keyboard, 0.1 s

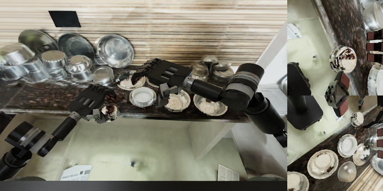R 43 462 405, -84 51 -21, -5 31 95, 109, tips -34 85 167, 45 202 221, 42 229 196, 41 248 164. L -211 616 434, 89 43 16, 28 -23 -93, 96, tips -28 -96 160, 14 -197 199, 8 -221 174, 5 -237 142. Base. Camera 685, 0 75 66, 100 1 0

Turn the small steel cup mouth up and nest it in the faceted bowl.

L> a3 f3 s4 k2 j1 z16 thumb -1 1 1 index 13 -6 3 middle 13 -6 3 ring 13 -7 3
